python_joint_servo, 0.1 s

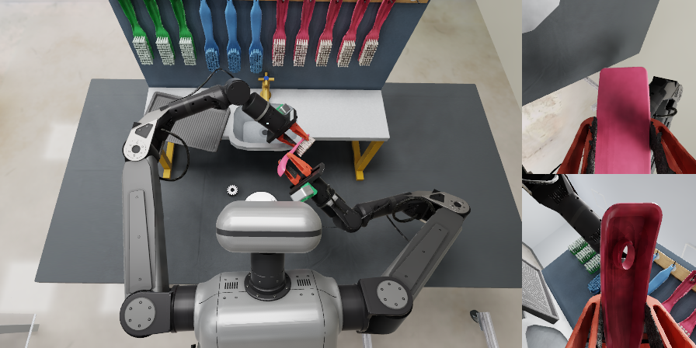R joints 21 129 -24 -138 -54 46, 349 -58 442, 56 71 42, 23 -62 75, 27. L joints -51 171 -102 -51 55 -59, 437 -106 379, -28 -76 -58, 19 -64 74, 34. Camera -17 24 1172, 41 -2 -91, -2 -100 1
right.servo_j([0.365, 2.259, -0.427, -2.402, -0.948, 0.809])
right.gripper.move(0.027)
left.servo_j([-0.894, 2.991, -1.787, -0.886, 0.960, -1.021])
left.gripper.move(0.034)

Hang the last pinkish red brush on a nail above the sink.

right.servo_j([0.370, 2.257, -0.429, -2.401, -0.945, 0.815])
right.gripper.move(0.000)
left.servo_j([-0.895, 2.991, -1.783, -0.887, 0.956, -1.023])
left.gripper.move(0.001)
